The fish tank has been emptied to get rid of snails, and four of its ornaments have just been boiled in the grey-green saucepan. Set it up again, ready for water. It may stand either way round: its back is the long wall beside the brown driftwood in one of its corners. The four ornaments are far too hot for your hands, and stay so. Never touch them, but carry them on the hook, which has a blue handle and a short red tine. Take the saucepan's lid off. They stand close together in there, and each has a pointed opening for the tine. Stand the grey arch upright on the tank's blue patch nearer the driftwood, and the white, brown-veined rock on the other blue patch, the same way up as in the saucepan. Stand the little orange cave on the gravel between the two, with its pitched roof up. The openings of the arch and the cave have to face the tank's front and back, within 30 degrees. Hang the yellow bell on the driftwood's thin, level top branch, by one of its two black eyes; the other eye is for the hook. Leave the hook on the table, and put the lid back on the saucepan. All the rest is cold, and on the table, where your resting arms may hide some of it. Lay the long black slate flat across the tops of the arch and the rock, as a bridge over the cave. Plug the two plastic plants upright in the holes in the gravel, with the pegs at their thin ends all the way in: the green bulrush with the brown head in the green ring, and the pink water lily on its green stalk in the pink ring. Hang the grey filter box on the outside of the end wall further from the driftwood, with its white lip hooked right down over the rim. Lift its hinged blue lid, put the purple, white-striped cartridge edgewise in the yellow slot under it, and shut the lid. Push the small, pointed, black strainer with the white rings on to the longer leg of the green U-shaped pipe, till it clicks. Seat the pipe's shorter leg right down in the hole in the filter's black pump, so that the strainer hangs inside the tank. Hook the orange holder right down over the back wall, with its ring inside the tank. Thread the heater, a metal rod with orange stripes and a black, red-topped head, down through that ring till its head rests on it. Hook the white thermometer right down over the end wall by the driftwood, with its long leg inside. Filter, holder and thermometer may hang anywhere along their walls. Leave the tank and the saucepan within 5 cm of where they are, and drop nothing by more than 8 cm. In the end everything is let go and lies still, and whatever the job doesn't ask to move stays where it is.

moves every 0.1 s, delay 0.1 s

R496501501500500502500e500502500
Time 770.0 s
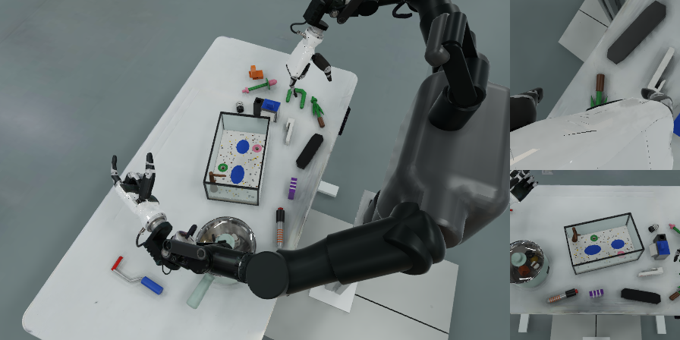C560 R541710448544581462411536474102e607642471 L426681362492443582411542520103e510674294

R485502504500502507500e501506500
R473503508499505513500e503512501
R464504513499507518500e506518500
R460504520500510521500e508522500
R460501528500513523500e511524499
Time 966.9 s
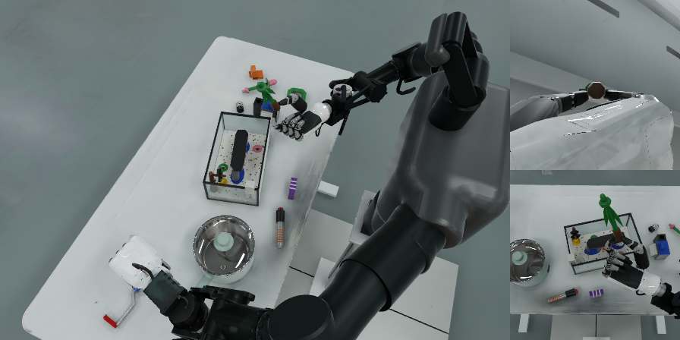C560 R512674395432427498450549428016e610687454 L440701312489590542423466554045e519631261

R499494491512496503490
R499495491513495503490
R499497488517494503490
R499495488520493504490
R499496488520493504490
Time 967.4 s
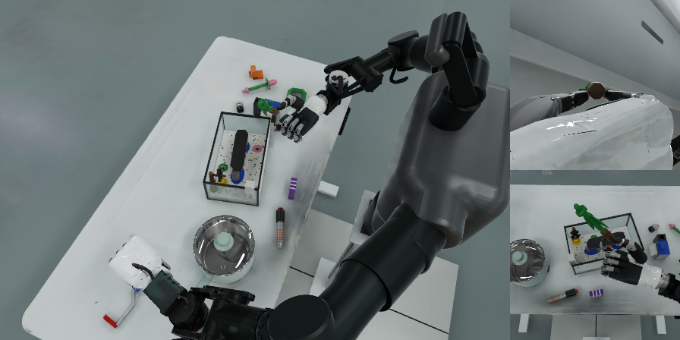C560 R511672390436429472454565439016e605681459 L440701312489590542423466554045e519631261

R498497490520494504490
R498498490519494504490
R498499491519494504490
R497499492520493504490
R496500494520493504490
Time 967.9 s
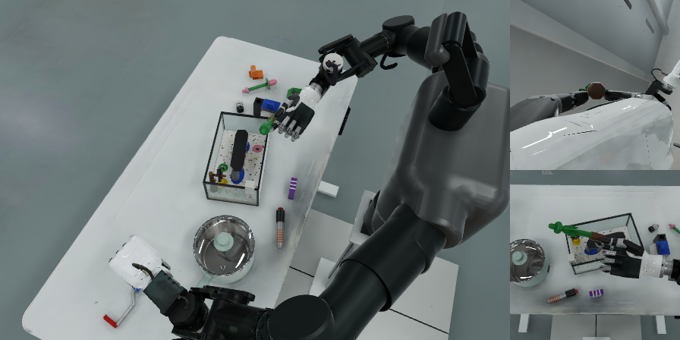C560 R510672384443441443457581459016e598672463 L440701312489590542423466554045e519631261

R495501495520494504490
R495502496519494505490
R494502497519494505490e481471503
R493503498519494505490e480467502
R491499500519494506490
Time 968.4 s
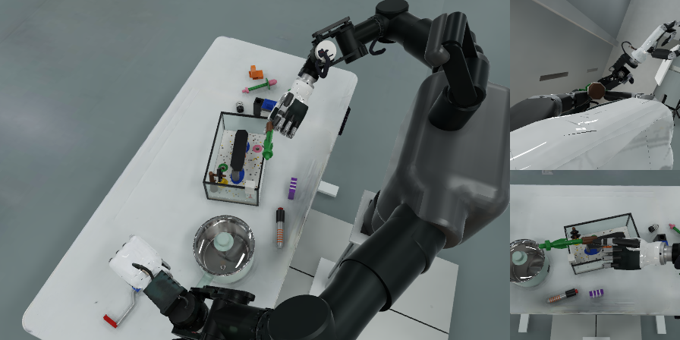C560 R508675381454462419456588484016e589660465 L440701312489590542423466554045e519631261

R490501500519494506490
R491503499519494506490
R491503499519494506490e481468493
R490503500518493506490e481465491
R487496501518492508490
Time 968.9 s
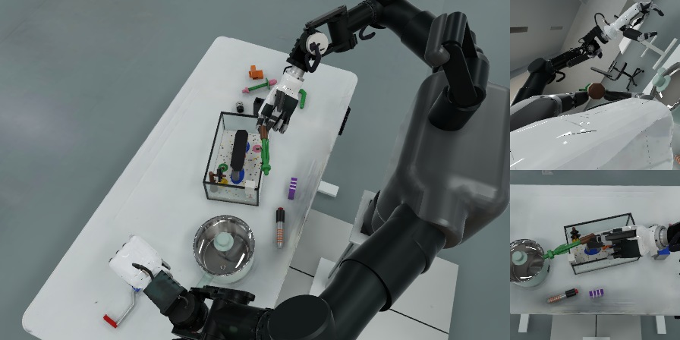C560 R504679382466490407450586509016e580647463 L440701312489590542423466554045e519631261

R488500500518493507490
R488503500518493507490
R488504501518492507490e485470484
R487502502517492507490e486469482
R485497501517492509490
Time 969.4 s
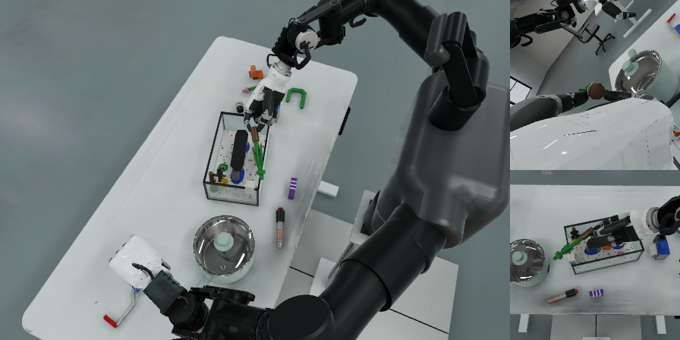C560 R498682384478518404439574528016e572635457 L440701312489590542423466554045e519631261

R492498500510495505490
R493500500509495504490
R489504505514494506490e492478482
R491500501510495505490e494478484
R491496499510494506490
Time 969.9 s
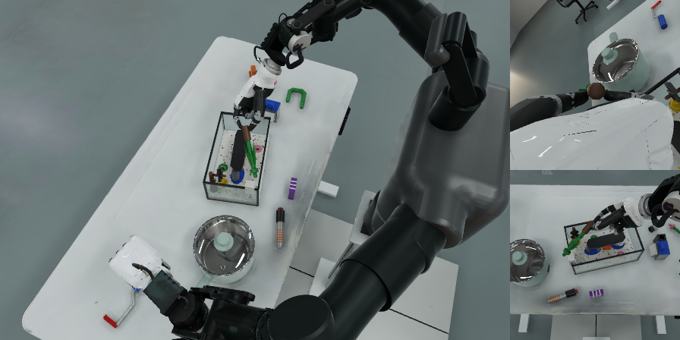C560 R493684386485537408430561536016e567626450 L440701312489590542423466554045e519631261

R489502504513493507490
R491501502510495505490
R491501502510495505490e496482482
R489503505513493507490e496479478
R490495500509494507490
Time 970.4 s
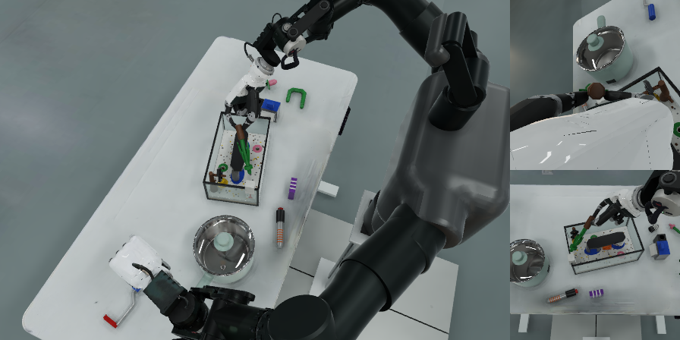C560 R488685388490554416421547540016e564619443 L440701312489590542423466554045e519631261

R491498501510494507490
R489502505513493508490
R492501502509495506490e498487482
R491501503509495506490e498486480
R488497502512492509490
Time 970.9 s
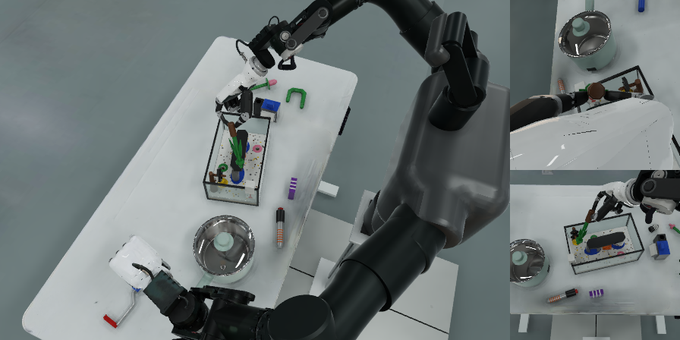C560 R483686390491567426413530538016e562614435 L440701312489590542423466554045e519631261

R492499501509494506490
R493501502508495505490
R491501505509494507490
R491501504509494507490
R495501502505497504490e499496492
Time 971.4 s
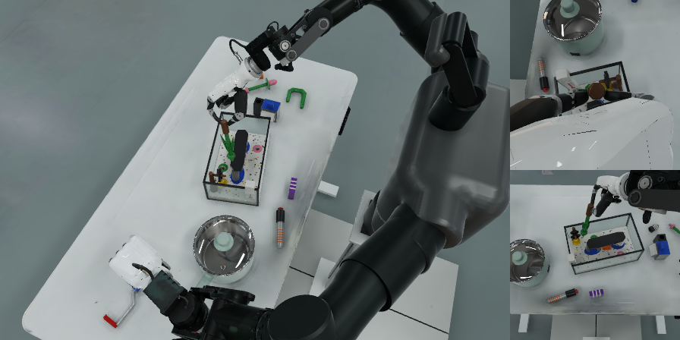C560 R479686392490578438406513531016e561612430 L440701312489590542423466554045e519631261

R495500502505497504490e500496492
R494499503507496506490
R494500503508495506490
R495501502507496505490
R496501503506496505490
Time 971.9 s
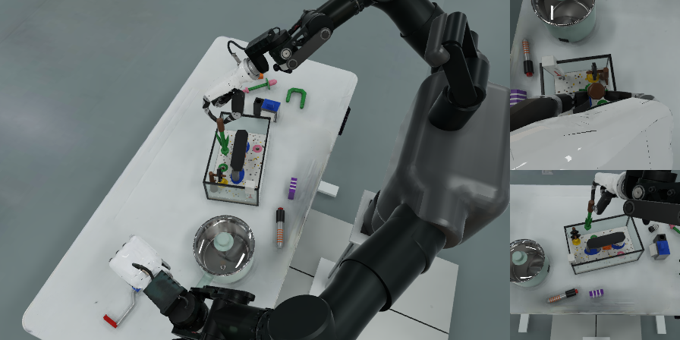C560 R476686393487583446403501525016e561611427 L440701312489590542423466554045e519631261

R497502503505496505490
R497502503505497504490
R497502502504497504490
R497501502504497504490e499504505
R498502503504498503490e499505506
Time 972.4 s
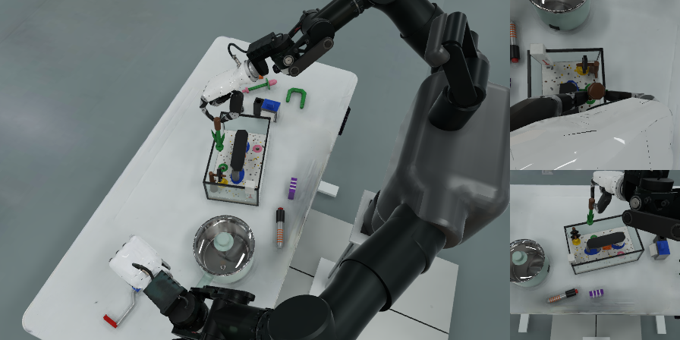C560 R474686394484587453402491518016e560611426 L440701312489590542423466554045e519631261

R499503505
R499503504501499501490
R499502504502499502490
R499503504503499502490
R499503504503499502490
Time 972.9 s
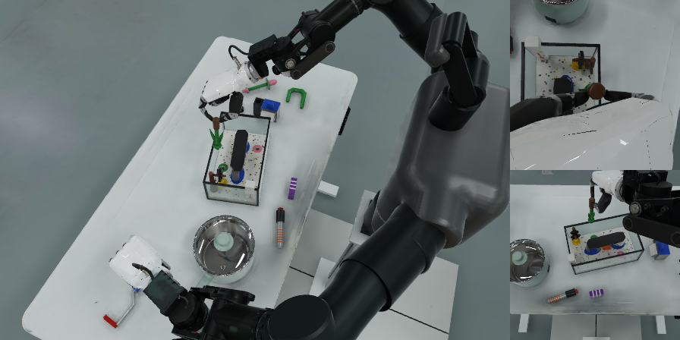C560 R473687395482588456402487515016e560612427 L440701312489590542423466554045e519631261

R499502502502498502490
R499503502502498502490
R499503503502499502490
R500504503502499502490e499505506
R499503502503498502490e499505506
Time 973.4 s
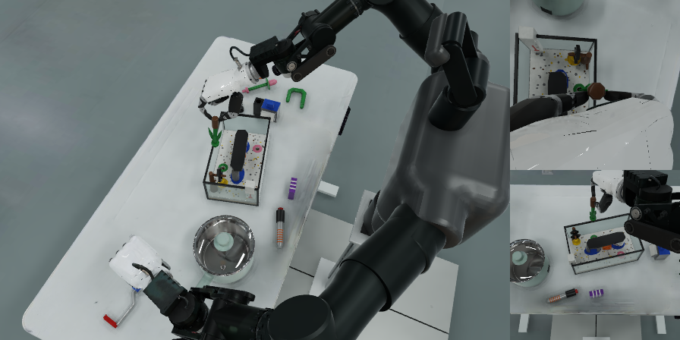C560 R472687396480589459402483511016e560612427 L440701312489590542423466554045e519631261

R499504505502499502490
R499503505502499502490
R500503504
R500501502
R500501502
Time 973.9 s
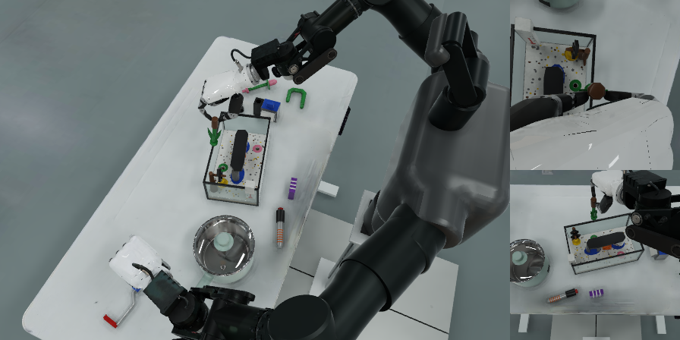C560 R472688397478590462402480507016e560614429 L440701312489590542423466554045e519631261

R500501502
R500501502
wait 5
R501500499499500499490e500502504
R505499497497499496490e501507513
R508497499496498492490e503514525
R506493510496500492490e505519532
R504490523497502493490e508521533
R503490529498503495490e509518529
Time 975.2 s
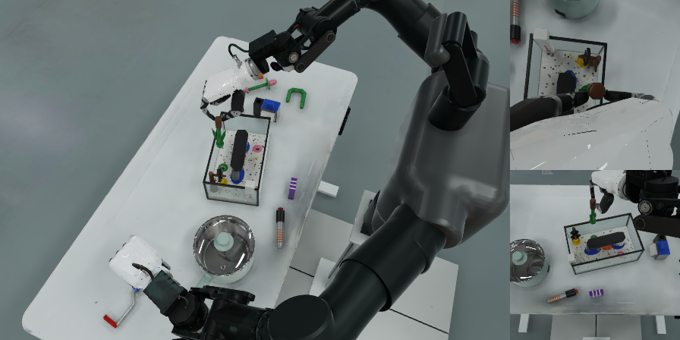C560 R475685396488589457401489505016e561619438 L440701312489590542423466554045e519631261

R501494525499503497490e507512519
R500499513e503506508
R500500504
hold
hold
